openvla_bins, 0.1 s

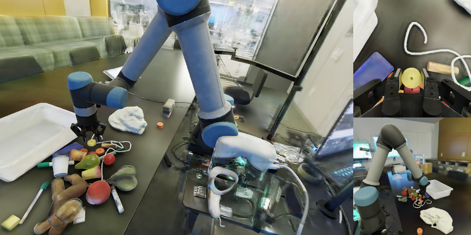R -375 93 754, -17 77 62, 96 -2 28, 33. Camera 592, 15 -84 -53

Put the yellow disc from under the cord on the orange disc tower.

137 112 122 128 130 129 0
